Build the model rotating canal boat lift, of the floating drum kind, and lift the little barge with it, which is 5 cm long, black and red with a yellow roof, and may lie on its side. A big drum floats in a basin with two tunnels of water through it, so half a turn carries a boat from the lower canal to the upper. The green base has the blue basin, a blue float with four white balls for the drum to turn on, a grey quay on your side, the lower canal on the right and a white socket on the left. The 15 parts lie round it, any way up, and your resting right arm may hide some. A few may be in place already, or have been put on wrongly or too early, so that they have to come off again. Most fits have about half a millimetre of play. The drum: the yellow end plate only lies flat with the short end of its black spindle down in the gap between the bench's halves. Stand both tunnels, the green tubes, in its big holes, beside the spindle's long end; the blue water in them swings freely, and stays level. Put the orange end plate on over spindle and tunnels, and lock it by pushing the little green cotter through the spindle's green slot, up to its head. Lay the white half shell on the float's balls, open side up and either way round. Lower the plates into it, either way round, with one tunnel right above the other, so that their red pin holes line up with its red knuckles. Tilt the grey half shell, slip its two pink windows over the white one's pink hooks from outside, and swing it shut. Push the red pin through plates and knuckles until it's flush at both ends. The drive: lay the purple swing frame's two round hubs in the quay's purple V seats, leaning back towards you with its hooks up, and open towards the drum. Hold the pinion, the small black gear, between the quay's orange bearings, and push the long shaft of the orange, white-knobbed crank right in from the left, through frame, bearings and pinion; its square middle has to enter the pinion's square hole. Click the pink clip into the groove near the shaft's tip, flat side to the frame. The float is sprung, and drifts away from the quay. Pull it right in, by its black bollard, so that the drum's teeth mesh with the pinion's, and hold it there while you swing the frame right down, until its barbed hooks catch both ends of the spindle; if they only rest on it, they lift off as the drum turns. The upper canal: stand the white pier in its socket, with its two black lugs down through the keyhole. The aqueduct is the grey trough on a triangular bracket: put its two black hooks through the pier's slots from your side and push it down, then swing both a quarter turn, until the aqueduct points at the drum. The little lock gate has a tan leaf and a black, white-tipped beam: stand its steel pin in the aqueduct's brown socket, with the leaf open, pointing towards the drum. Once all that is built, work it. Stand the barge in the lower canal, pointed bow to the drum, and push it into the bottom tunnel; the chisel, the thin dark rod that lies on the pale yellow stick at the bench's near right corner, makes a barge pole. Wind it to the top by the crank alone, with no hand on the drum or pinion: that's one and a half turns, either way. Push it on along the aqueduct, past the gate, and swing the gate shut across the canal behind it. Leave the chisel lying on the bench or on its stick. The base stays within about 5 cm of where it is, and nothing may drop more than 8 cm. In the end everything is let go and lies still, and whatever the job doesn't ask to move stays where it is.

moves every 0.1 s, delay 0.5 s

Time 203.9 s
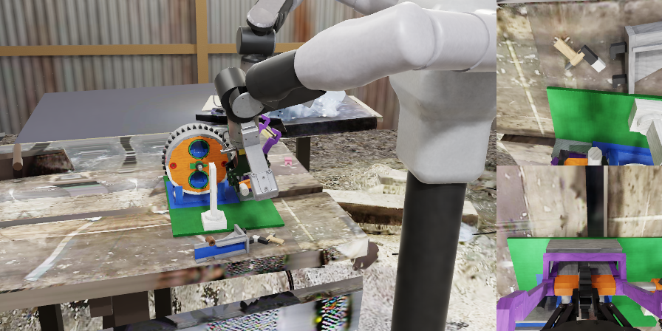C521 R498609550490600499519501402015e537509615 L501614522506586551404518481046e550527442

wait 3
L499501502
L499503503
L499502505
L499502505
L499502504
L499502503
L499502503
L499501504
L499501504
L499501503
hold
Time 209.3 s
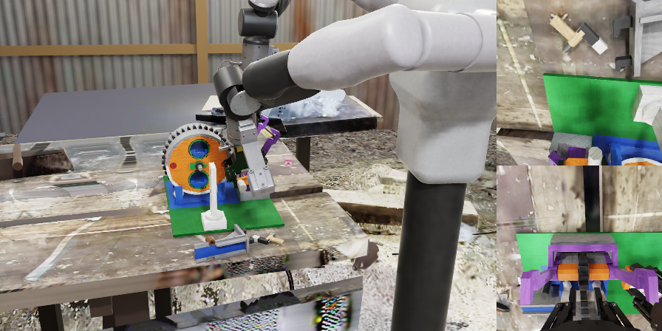C521 R499600550490600499519501402022e540502615 L500614528506585552403518481046e548528445

L499500504
hold
hold
hold
hold
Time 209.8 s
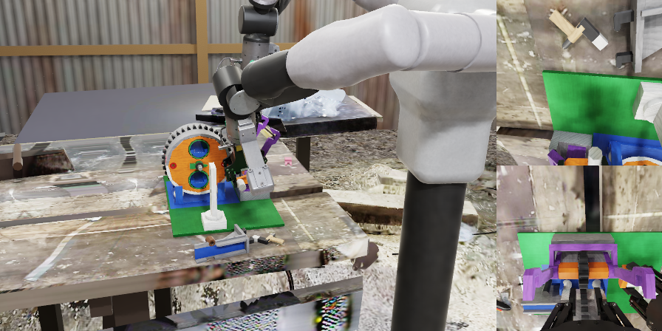C521 R500599550490600499519501402022e540502615 L499614530506585552403518481046e547528446

L500500501
L499500503
L499500505
L499500505
L499500502
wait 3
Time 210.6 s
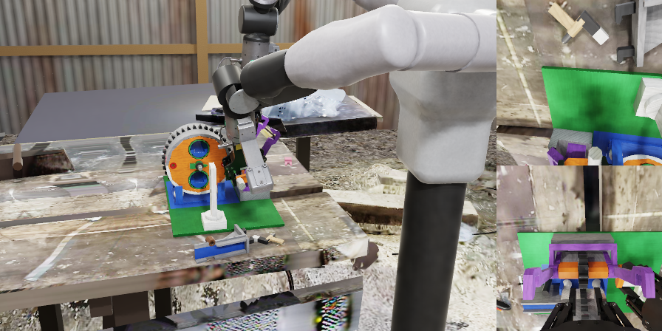C521 R500599550490600499519501402022e540502616 L499614531506585552403518481046e547528447

R497496505494505498500
R493491510488510496500
R490489515484513494500
R490490516484513494500
R490491517484513494500
R492492517484512494500
R492492519484512494505
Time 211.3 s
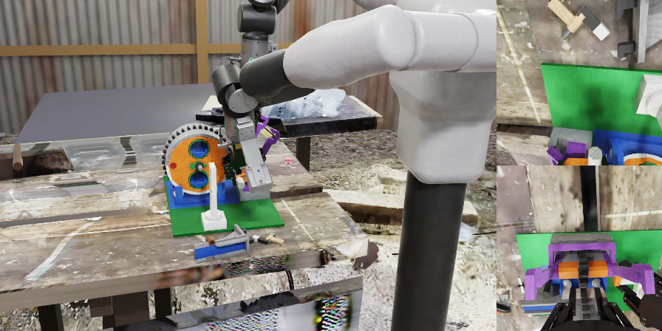C521 R499598551492600494516495401022e541502619 L499614532506585552404518481046e546528447

R493492520484512493505e517522533
R493493521483512493500e517524531
R493494521483512493500
R495495523484511492500
R496495524484511492500
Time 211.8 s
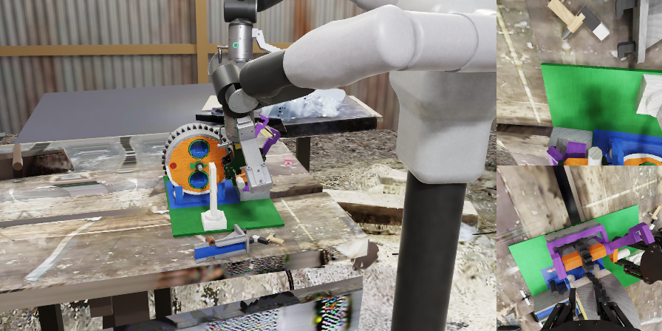C521 R495592558498594467494467406022e548508636 L499614532506585552404518481046e546528447

R497498526484511492500
R498499526484511491500
R500501527485511490500
R501503528485510489500
R504506529486510488500e514521512
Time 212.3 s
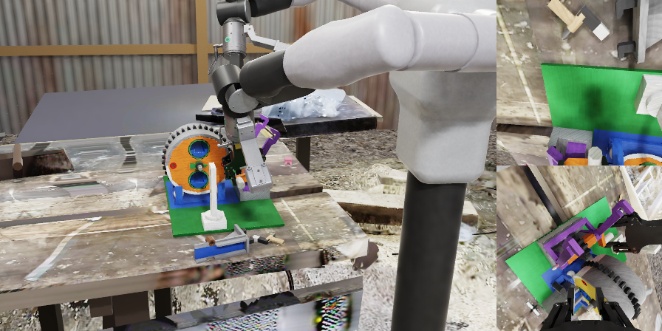C521 R493588568501581441472444422026e557517649 L499614532506585552404519481046e546528447

R505509531487510488500e514521511
R508510530487510487505
R510514530489510485505
R514519529491509484505
R517521529492509484500
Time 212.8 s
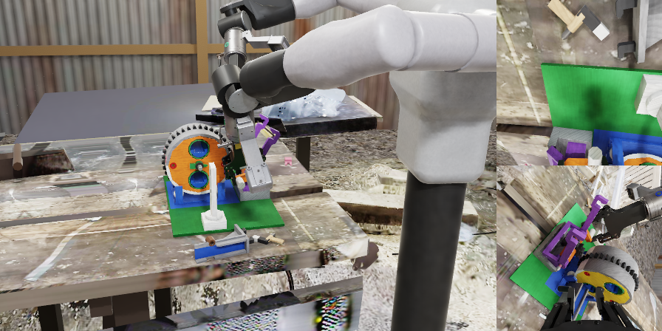C521 R494586580501561421450432447026e565525657 L499614532506585552404519481046e546528447

R519524527494509483500e515515507
R521526525496509482500e516515507
R514518515497506488500
R515519513499506489500
R519523513500507486500
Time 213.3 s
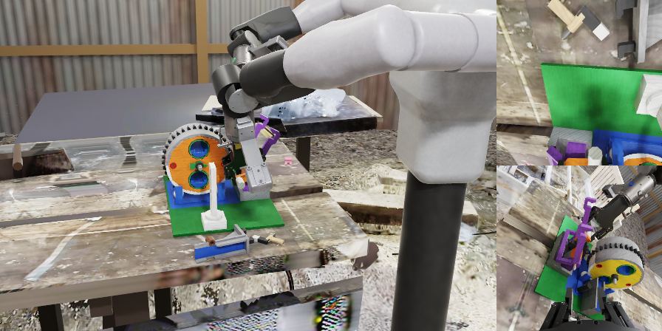C521 R499591594500542409427438471031e571532661 L499614532506585552404518481046e546528447

R518521512500506488500
R518521509501506488500
R521524508502507485500
R519521507502505488500
R518521504503505489500
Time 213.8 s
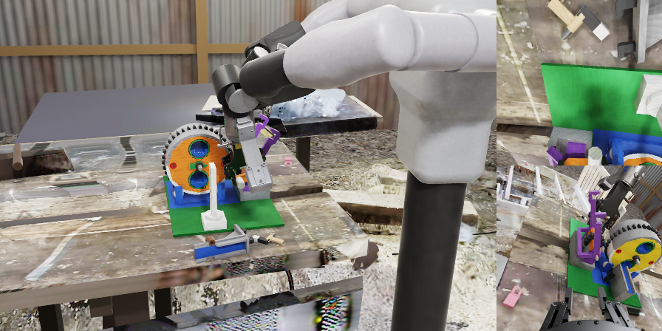C521 R508600603498537407412456485032e576536663 L499614532506585552404518481046e546528447

R518523502505506488500
R519522502504506489500
R511512501502504494500
R509510500502503495500
R508511499503503495500
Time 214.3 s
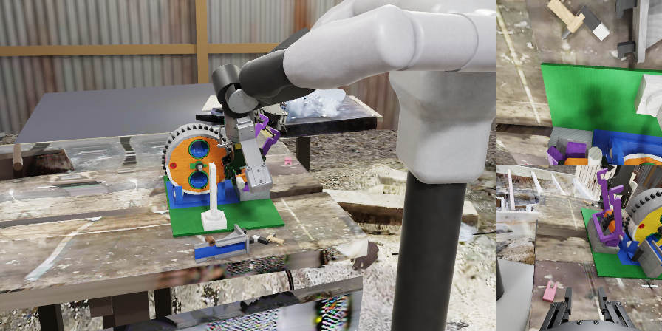C521 R517611607497540408403476493032e582537665 L499614532506585552404518481046e546528447

R509511499503503495500
R507509499503502496500
R506507499502502497500
R504506499501502497500
R505507499502502497500
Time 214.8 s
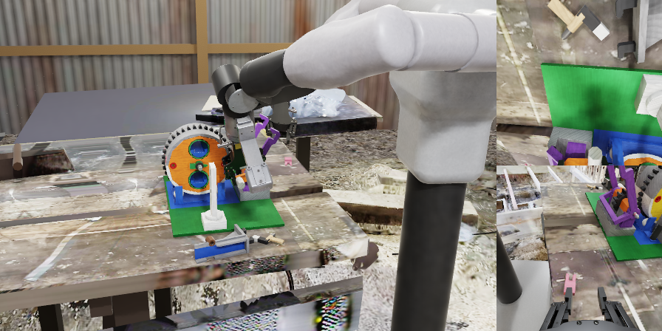C521 R523618607496546411400490499032e586537666 L499614532506585552404518481046e546528447

R505507499502501497500
R505506499501501497500
R503504500
R502503500
R501502500
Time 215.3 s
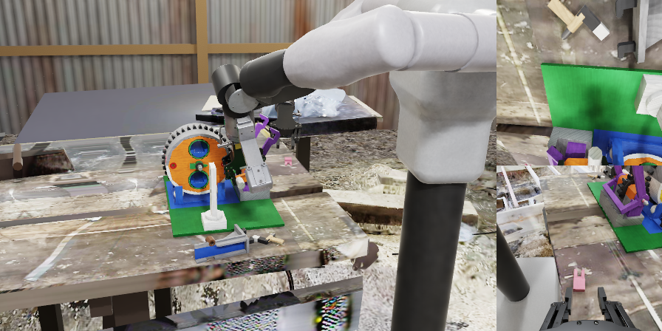C521 R526622607496550413400496502032e589537666 L499614532506585552404518481046e546528447

R501502500
hold
hold
hold
hold
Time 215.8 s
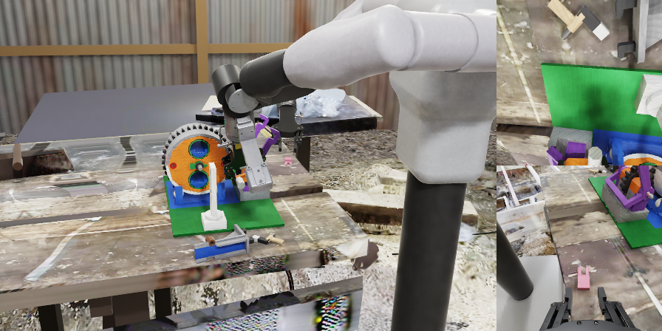C521 R527624606496551414400499503032e589537666 L499614532506585552404518481046e546528447

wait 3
R500504495
R500507490501501500500
R501506489
R501504491
R500504493
R501504493
R500504494
R500504494
R500502495
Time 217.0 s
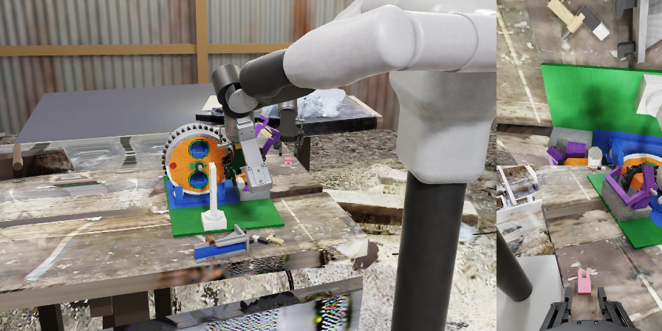C521 R527626603495552415400499505032e588538666 L499614532506585552404518481046e546528447

R501501497500499500486
R500501498500500500486
R500501499500500500472e502504500
R500500499500500500479
R501501500499500499483
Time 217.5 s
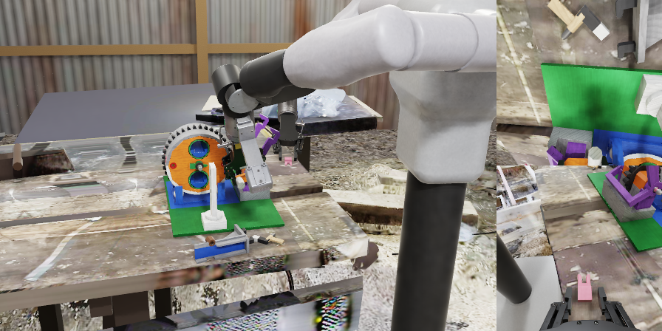C521 R527628600495552415400499505032e586538666 L499614532506585552404518481046e546528447

R502501500500500499484
R500500500500500500484
hold
hold
hold
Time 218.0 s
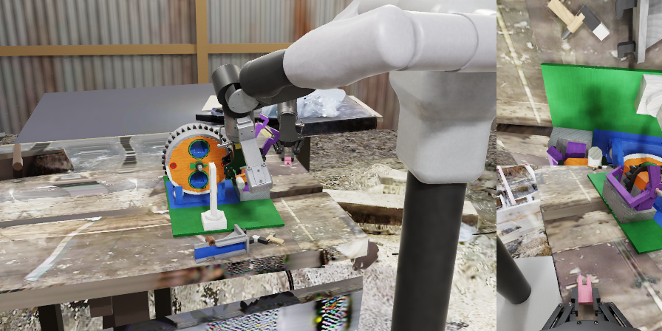C521 R527628599496552415400499505017e586539666 L499614532506585552404518481046e546528447

hold
R500489501
R500478501
R492477498499496510490
R485483495498492519490
R482486492498490521490
R480486492499490521490
R478485490500490521490
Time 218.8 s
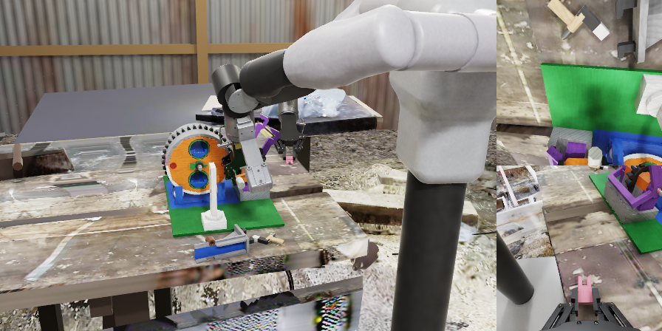C521 R528626599496552415400500504017e587538666 L499614532506585552404518481046e546528447

R478484490500490521490
R477482488501489521490
R476482487502489521490
R474481485502489521490
R475481485502489520490
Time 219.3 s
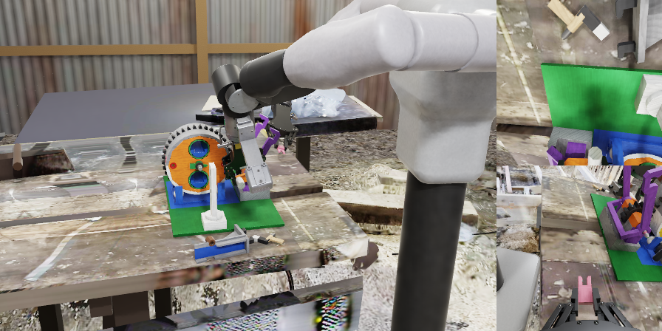C521 R521619597493548413405469490017e587538666 L499614532506585552404518481046e546528447

R476480483503488520490
R476480482504488520490e486505495
R476479481504487520490e486506494
R479481481504487519490
R481482481505487518490
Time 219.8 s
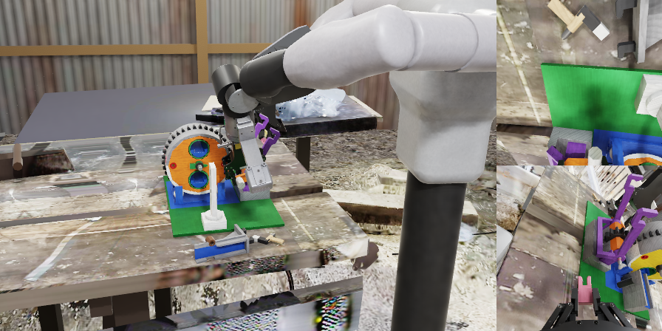C521 R511612591493549413424441473017e581538664 L499614532506585552404518481046e546528447

R482482481505486518490
R482482481505485518490
R483483481506485517490
R486483481506485517490
R487484481505484517490
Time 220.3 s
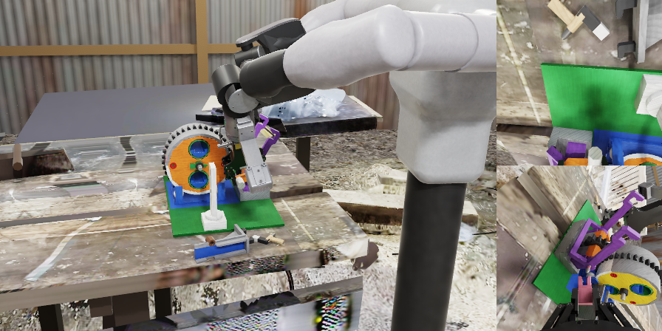C521 R499603583495554416461422452017e572539661 L499614532506585552404518481046e546528447

R490486481505484516490
R491488482505484515490
R494490483505483515490
R494490487506483515490
R496491487505483514490
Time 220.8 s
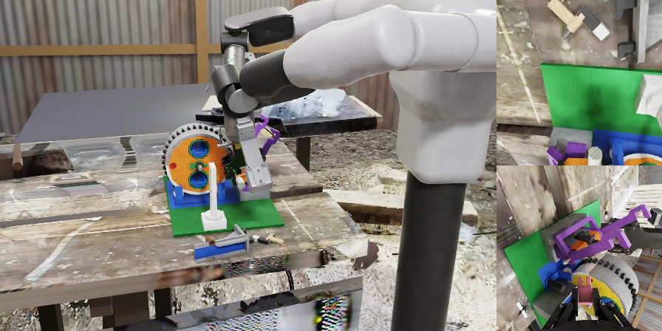C521 R491596574499563422501422437017e563539656 L499614532506585552404518481046e546528447

R497494488505482514490
R498495488504482514490
R499496488504482514490e490479489
R501498491504481513490e492475489
R502500495506481514490
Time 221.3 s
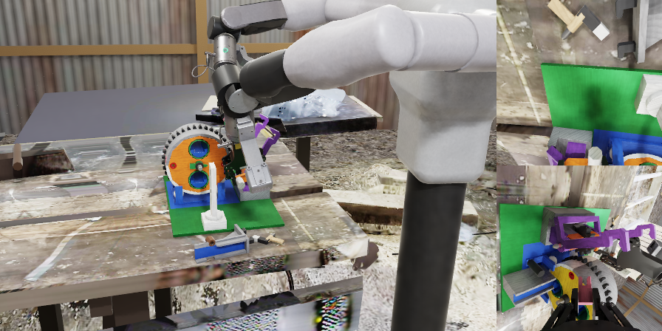C521 R488592567503570428536432436017e555535651 L499614532506585552404518481046e546528447

R503501496504481514490
R505502496503481513490
R506504498504481512490
R506505499503480512490
R507507500503480512490
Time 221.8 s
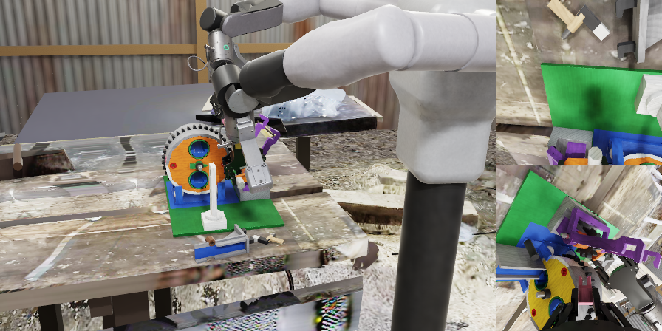C521 R488591562508578438573453450017e549529645 L499614532506585552404518481046e546528447

R507508502503481512490
R508508503502480512490
R508509505501480512490
R509511508501480512490
R509512509501480511490e506490503
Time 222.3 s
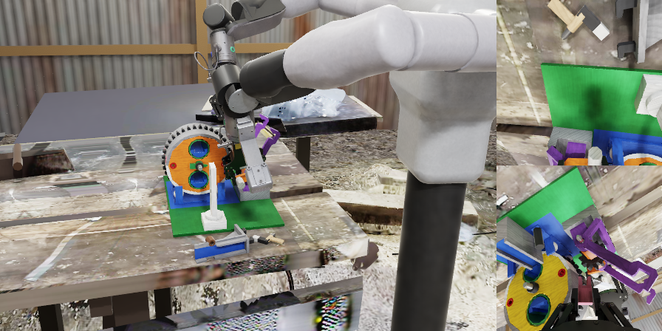C521 R490594562509584446594475478017e548525643 L499614532506585552404518481046e546528447

R506511506500489506490e502489500
R502511504501497502490
R502510501
R500507499
R500505499
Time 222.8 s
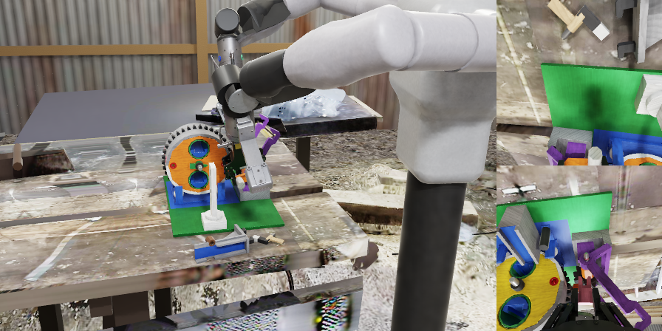C521 R494599564509587452599497513017e549524644 L499614532506585552404518481046e546528447

R500504499e498492495
R499502500e498492496
hold
R498498499
R499499499
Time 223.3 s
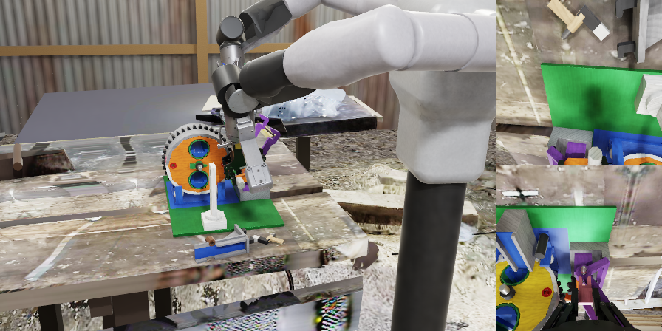C521 R495604565509588453598500519017e549522644 L499614532506585552404518481046e546528447

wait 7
R500502500
R499505500500501501490
R500505501
R502506501
R501507501
R501506501e498497497
R500506501e498497497
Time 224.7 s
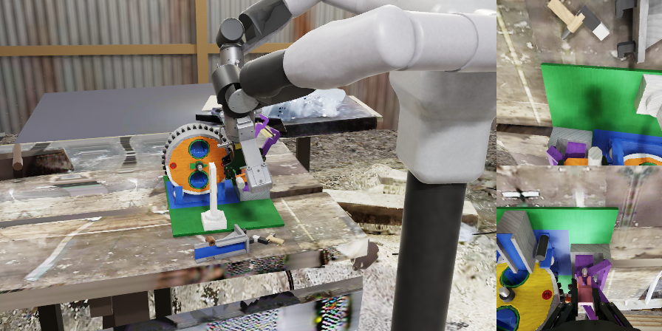C521 R495605565508588453598501519017e549520643 L499614532506585552404518481046e546528447

R500506501
R500505500
R500503500
hold
hold
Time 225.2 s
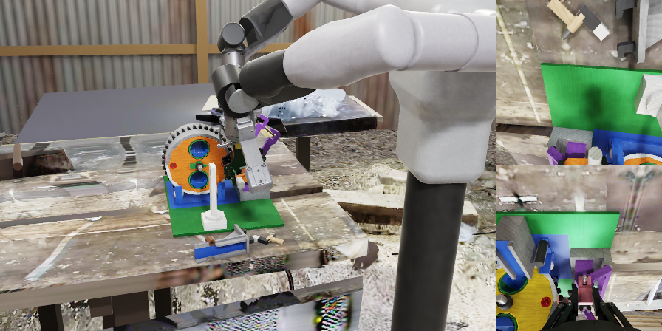C521 R495607565508588453598501518017e549520643 L499614532506585552404518481046e546528447

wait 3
R500500500500500500514 L500500500500500500514
R500500500500500500506 L500500501500500500511
L500500501500500500509
L503500501
L503500501
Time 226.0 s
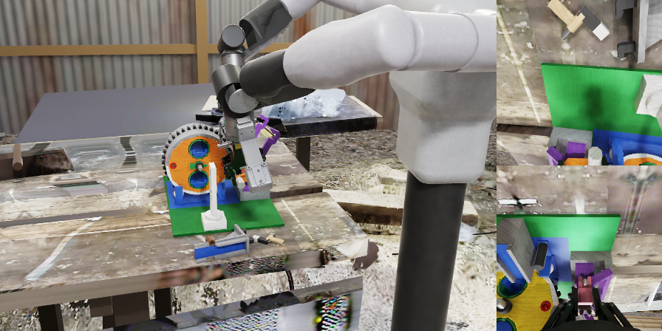C521 R495609565508588453598501518017e548520642 L499614532506585552404518481046e546528447

L503500501
L503500501
R498483510500500500504 L503489495
R497465519 L502478488
R478471514507500502494 L498472483
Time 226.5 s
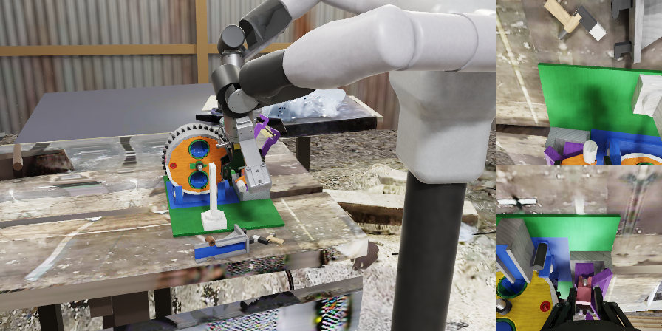C521 R495609565508588453598501518023e548520642 L498614532505585552403518481056e546528447

R462487505515500504492 L497472483
R466504494515499503494 L499481489504494495500
R475513492512499502500 L501490495507489490500
R482519493510500501500 L502497497509487487500
R484517493509500501500e484498468 L503498498510488486500
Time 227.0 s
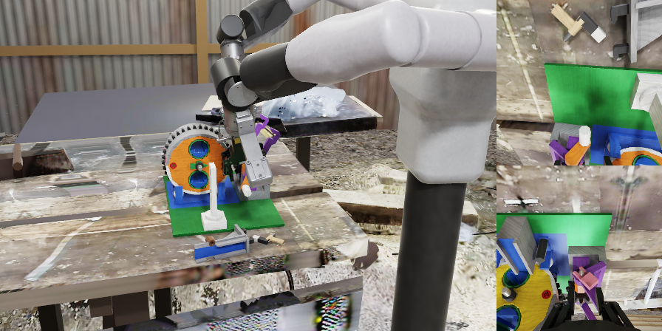C521 R494602570509589455598500519025e550518643 L499609529506585552403518482056e548526445

R491517495505500500500e489499478 L504498498510488486495
R498518496 L504498498509488486495
R501516498 L505498498509488486495
R502514498 L505499498510488486500
R501509498 L506500498510489486500
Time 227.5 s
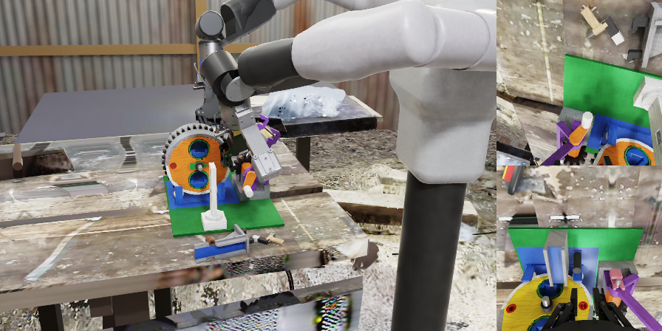C521 R480605568505597474598500519018e540515628 L499602526510578561410534471056e551526441

R501506499 L506500498509489486500
R500503499 L506499499509490485495
L507499499509490485495
L507500499509490484494
L508500499509491484500
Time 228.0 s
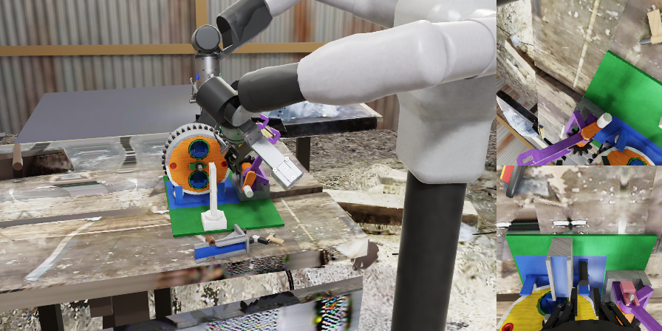C521 R478612566505597477598500519018e537516622 L501600526513563576429560462050e554532437

L508501499508491484500
L507501499508491484500
L508500500508491483495
L508501500507491483495
L509501500507492483495
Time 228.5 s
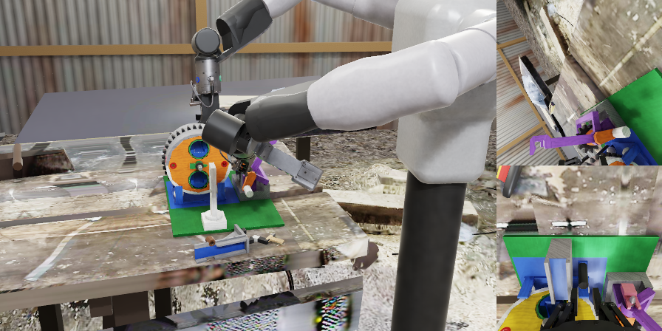C521 R479613566505597477598500519018e536517622 L504599526513546588455582463044e557538433

L509501500507492483500
L508502501507492483500
L509502501507492482500
L509502501506492482495
L508502501506492482495
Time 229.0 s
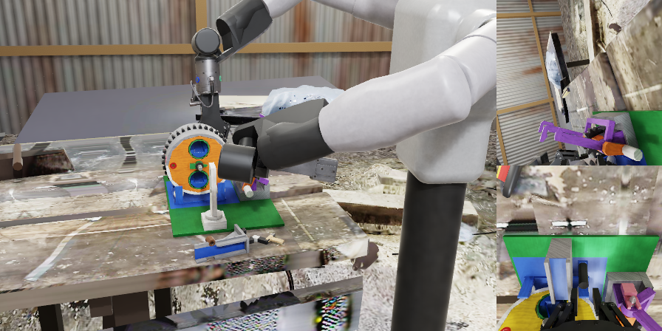C521 R479613566505597477598500519018e536517622 L506599526508530595487595471039e561543431

L508501501506492483495
L508502501505492483500
L507502501505492482500
L506501502505492482500
L505500502505492483495
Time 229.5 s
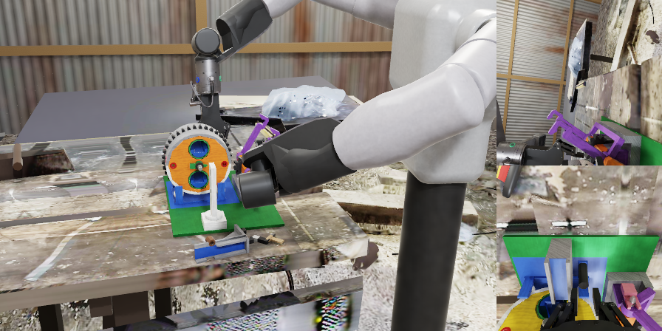C521 R479613566505597477598500519018e536517622 L509598527500517599521596484034e564545429

L505500502505492483495
L504500502504491483500
L504500502504491483500e512501493
L503499502504492483500e512502493
L502499503505491483500
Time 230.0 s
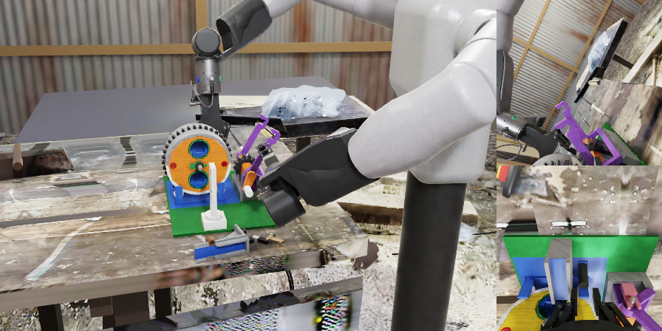C521 R479613566505597477598500519018e536517622 L511599527488509599552586498030e567544426

L502499503504493486500
L504500502503495489500
L501498501502495493500
L501499501501496494500
L500498501501498496500
